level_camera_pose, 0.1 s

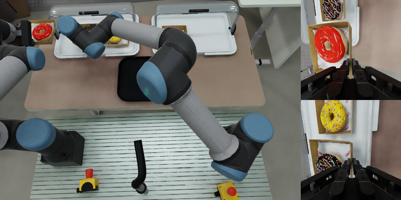R -337 885 737, -1 90 44, 4 44 -90, 7. L -547 750 631, -1 89 46, 2 46 -89, 7. Camera 975, -2 91 42, 100 2 0
R416721434499590544504544410007 L363687408499589546502546411007

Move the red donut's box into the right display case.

R414723434499590543505543410007
